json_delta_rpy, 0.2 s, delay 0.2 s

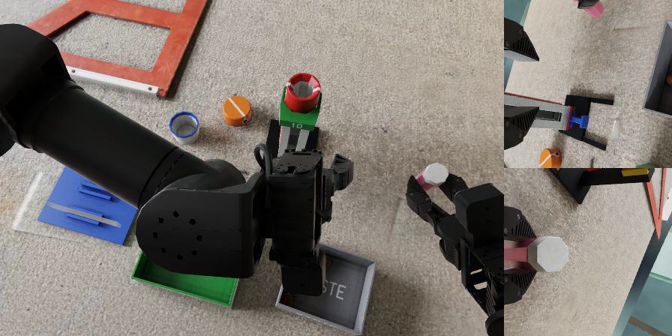R 483 -238 130, 78 27 -57, 46 -86 23, 33. L 431 -38 211, 68 -13 -72, -7 97 -24, 58. Camera 157 -5 761, 40 10 -91, 25 -97 0

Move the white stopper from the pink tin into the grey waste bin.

{"right": {"position": {"x": 3.1, "y": 21.3, "z": 8.0}, "rotation": {"roll": -4.6, "pitch": -9.0, "yaw": -0.7}, "grip": 0.18}, "left": {"position": {"x": -3.2, "y": -19.6, "z": 4.6}, "rotation": {"roll": -8.0, "pitch": 3.9, "yaw": -0.1}, "grip": 0.53}}
